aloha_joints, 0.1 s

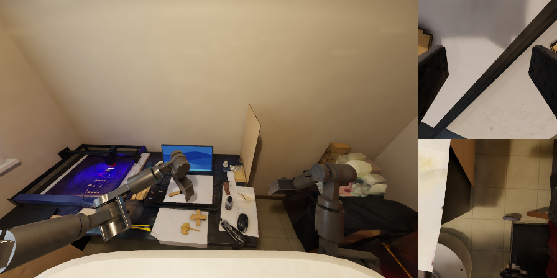R joints 126 -82 -86 -109 8 125 -1, 468 -366 181, 35 0 -94, -1 -100 0, 94. L joints -128 -95 149 -78 -31 101 -9, 515 147 91, 0 -1 -100, -79 -62 1, 58. Torso joints 304. Base. Camera 57 0 828, 81 0 -58, 0 -100 0
[-2.233, -1.656, 2.603, -1.362, -0.533, 1.768, -0.156, 0.61, 2.206, -1.425, -1.495, -1.898, 0.144, 2.183, -0.023, 1.00, 0.304, 0.000, 0.000, 0.000]

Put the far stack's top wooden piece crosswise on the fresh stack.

[-2.291, -1.605, 2.615, -1.292, -0.597, 1.694, 0.132, 0.43, 2.206, -1.425, -1.495, -1.898, 0.144, 2.183, -0.023, 1.00, 0.304, 0.000, 0.000, 0.000]
